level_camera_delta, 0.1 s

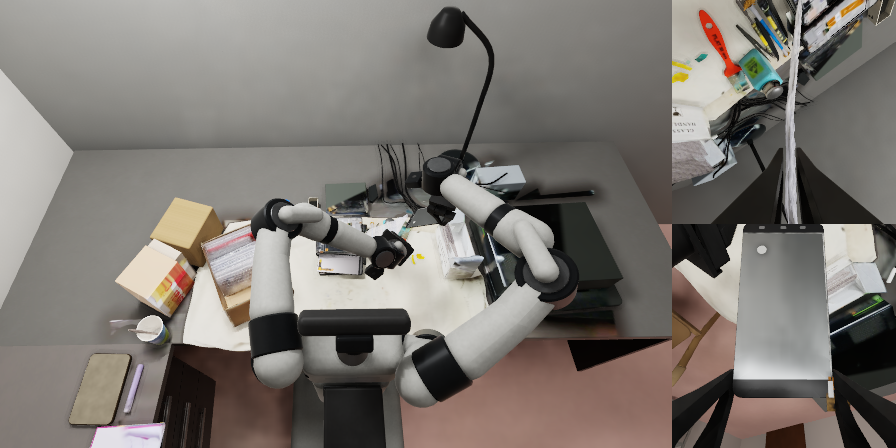R 282 827 542, 17 98 -8, 50 -2 86, 72. L 152 1004 563, 0 67 74, -79 -46 41, 10. Camera 1226, -1 85 52, 100 1 0

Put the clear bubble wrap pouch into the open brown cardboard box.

R495510502499501500459 L486496513505504508490
